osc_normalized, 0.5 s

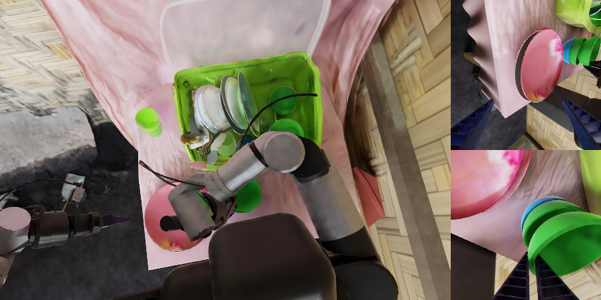R 192 -20 121, 1 -33 -95, 75 -62 22, 11. L 230 333 147, 1 -68 -73, -2 -73 68, 103. Camera 150 17 1076, 24 -5 -97, -22 -98 0

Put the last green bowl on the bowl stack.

[-0.003, 0.003, -0.085, 0.004, 0.011, 0.002, 1.00, 0.000, 0.000, 0.000, 0.000, 0.000, 0.000, -1.00]
